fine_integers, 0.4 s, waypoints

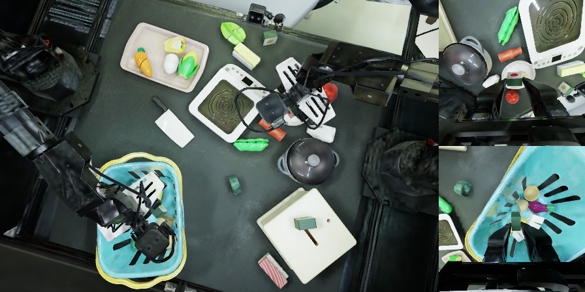R 252 -110 96, 8 25 -96, 86 -50 -6, 20. L -60 144 101, 8 -5 -100, -66 -75 -2, 36. Camera 163 30 750, -13 -4 -99, -26 96 -1
25170,-10951,9618,-25583,-14597,-2979,2034,-6012,14381,10095,29194,-11072,1453,3625

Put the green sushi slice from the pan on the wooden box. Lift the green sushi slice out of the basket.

25197,-4731,25427,-23062,-10872,120,880,2718,19411,16742,28953,-11051,1459,2356
